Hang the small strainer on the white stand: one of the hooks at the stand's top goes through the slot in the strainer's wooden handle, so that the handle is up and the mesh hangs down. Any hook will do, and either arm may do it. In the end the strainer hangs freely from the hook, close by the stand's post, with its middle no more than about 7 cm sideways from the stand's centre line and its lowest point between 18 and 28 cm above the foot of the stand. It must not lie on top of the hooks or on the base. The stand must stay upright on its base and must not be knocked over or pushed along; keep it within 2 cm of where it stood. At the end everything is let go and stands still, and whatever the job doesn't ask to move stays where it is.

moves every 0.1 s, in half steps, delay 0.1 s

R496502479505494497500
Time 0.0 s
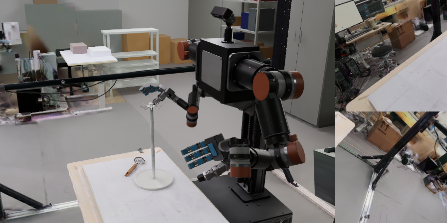C519 R476683815429564472534496406141e554675848 L530679581412535469466499594145e605664574

R492504459510486493500
R486508435516478492500
R482514416519474489500e499504481
R481516402521472488486e499504477
R480520398523472485486
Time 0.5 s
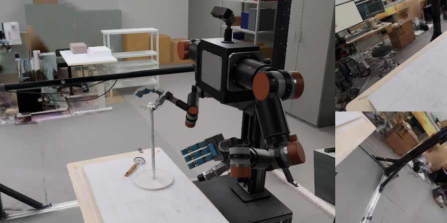C519 R472686798440574470551506414134e552676845 L530679581412535469466499594145e605664574

R478522395522470486493
R476524396521468488491
R477526397523470487490
R479528399523470487490
R477532397520470487490
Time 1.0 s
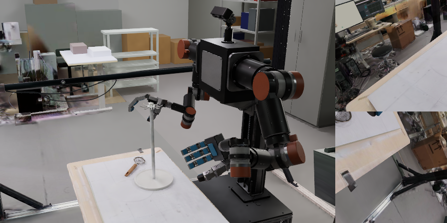C519 R466694769461588474575515435106e544677838 L530679581412535469466499594145e605664574

R479536399522470486491
R480536401524468486491
R478538402524468486491
R479544403524466486490
R479548406526466485491
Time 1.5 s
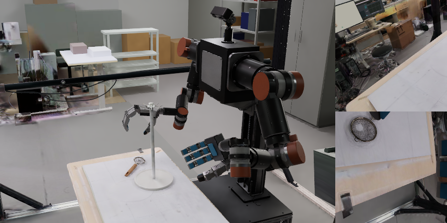C519 R460707738483598489594513470075e530675828 L530679581412535469466499594145e605664574

R477554412528464484491
R481560414528460484491
R481560431528462484494
R482558444528464484494
R487554463518478491500
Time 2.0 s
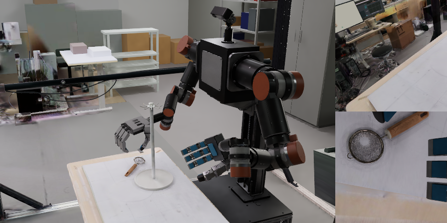C519 R456725717500599514600499509054e516670817 L530679581412535469466499594145e605664574

R492548477508492497500
R495538489
R498526497e489488483
R500514500e490492492
hold
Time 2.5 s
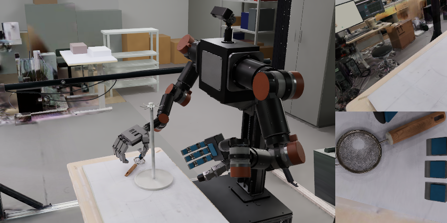C519 R455734714501598518599497512054e512665809 L530679581412535469466499594145e605664574

hold
hold
R498506497500496500500
R497510492501494502500
R496516493504490502500
R496522491506484501500
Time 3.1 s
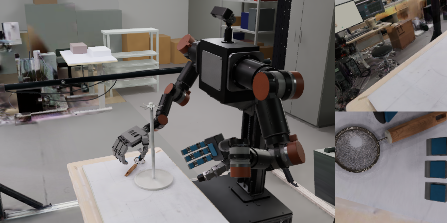C519 R455737712500598518598497517055e510664807 L530679581412535469466499594145e605664574

R492524496505488504500
R493524497504492502500
R499522498504494502500
R498518501
R500512500
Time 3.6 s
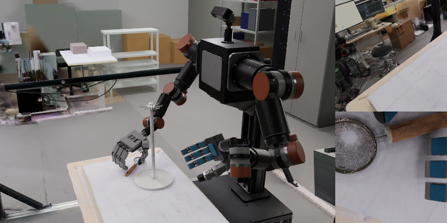C519 R454743712498598521597497524055e510661802 L530679581412535469466499594145e605664574

R500508500
R502504499
hold
hold
hold
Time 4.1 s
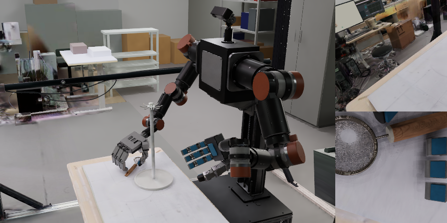C519 R454744712497598521597498524055e512661799 L530679581412535469466499594145e605664574

R501502497
R502502496
R502502496
R500500500
R500500500
hold
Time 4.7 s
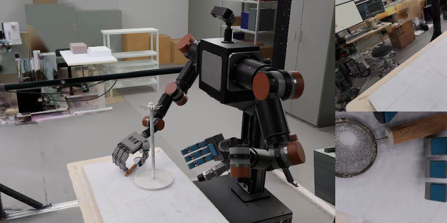C519 R454744711497598521597498524054e512661798 L530679581412535469466499594145e605664574

hold
R500502500500500500485
R500504500500500500485
R500508500500500500493
R500510500500500500491
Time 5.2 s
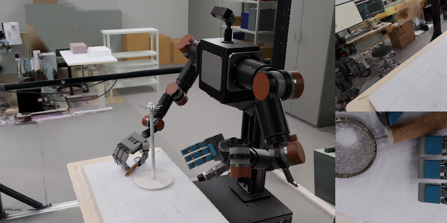C519 R454745711498598521597497524033e514661797 L530679581412535469466499594145e605664574

R499508498501500502490
R499506498501500502491
R497504499501498502495
R497500499501498502494
hold
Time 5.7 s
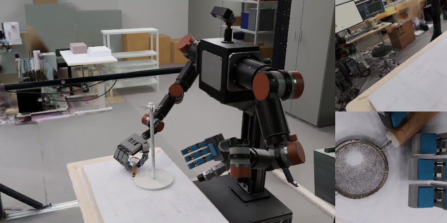C519 R454747711498598521597497524013e516661794 L530679581412535469466499594145e605664574

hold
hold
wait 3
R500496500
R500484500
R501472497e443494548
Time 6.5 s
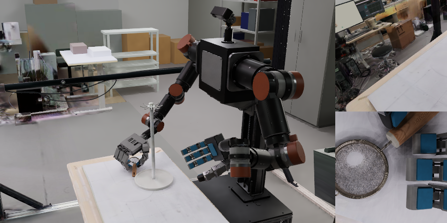C519 R454746711496598521597498525012e515661795 L530679581412535469466499594145e605664574

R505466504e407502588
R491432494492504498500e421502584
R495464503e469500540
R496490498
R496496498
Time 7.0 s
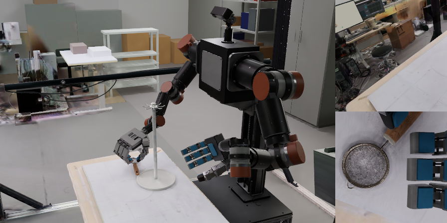C519 R454738711497598521597497524011e505661806 L530679581412535469466499594145e605664574

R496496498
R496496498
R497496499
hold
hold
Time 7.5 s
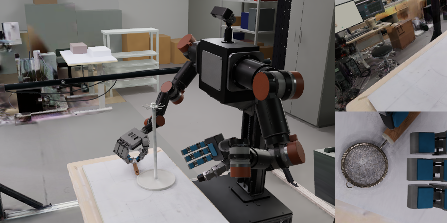C519 R454738711497598521597498524012e505661806 L530679581412535469466499594145e605664574

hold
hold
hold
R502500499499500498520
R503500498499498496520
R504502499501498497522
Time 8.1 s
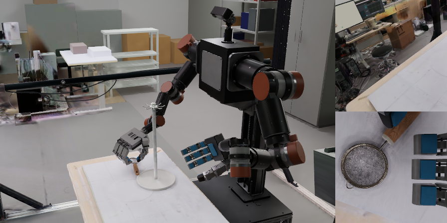C519 R455738711498598521597496524028e506661805 L530679581412535469466499594145e605664574

R503504501501500497516
R504514499501500497507
R502520499
R500520500
R500522500
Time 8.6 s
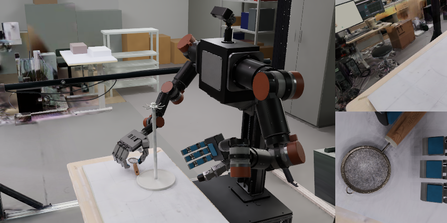C519 R455742711500598521597495524043e507660803 L530679581412535469466499594145e605664574

R502518499
R502510499
R500506500
hold
hold
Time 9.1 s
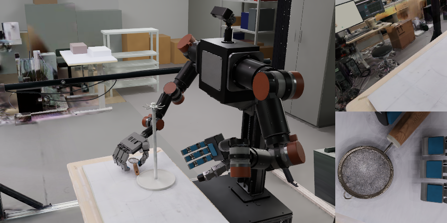C519 R455745711499598521597495524043e510660799 L530679581412535469466499594145e605664574

hold
R500502500500500500493
R500504500500500500493
R500504500
R497504499
R497504499
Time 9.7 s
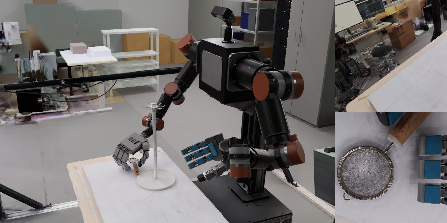C519 R455746711500598521597495524036e511660798 L530679581412535469466499594145e605664574

R500504500501500502494
R500504500500502500494
R500504500
R497504499
R497504499
